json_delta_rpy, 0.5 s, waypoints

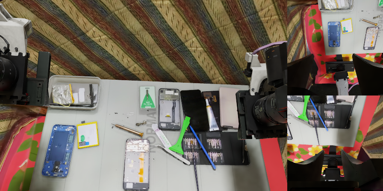R 249 -219 215, 26 2 -96, 8 -100 0, 39. L 275 272 298, 41 -1 -91, -2 -100 0, 87. Camera 38 22 784, 46 1 -89, 4 -100 1

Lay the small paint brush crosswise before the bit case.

{"right": {"position": {"x": -52.4, "y": 83.3, "z": -159.4}, "rotation": {"roll": -2.0, "pitch": 16.2, "yaw": 1.5}, "grip": 0.33}}
